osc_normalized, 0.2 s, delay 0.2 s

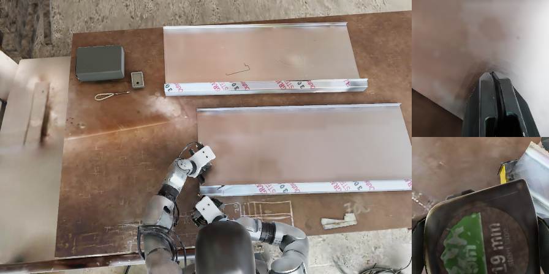R 222 49 37, 56 45 -69, 62 -78 0, 72. L 380 19 13, 30 -60 -74, -87 -49 4, 0. Camera 36 50 1126, 38 -2 -93, -4 -100 0

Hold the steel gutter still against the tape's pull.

[-0.004, -0.032, -0.006, -0.005, 0.016, 0.119, 0.24, -0.001, 0.003, -0.005, 0.006, 0.007, -0.008, 1.00]
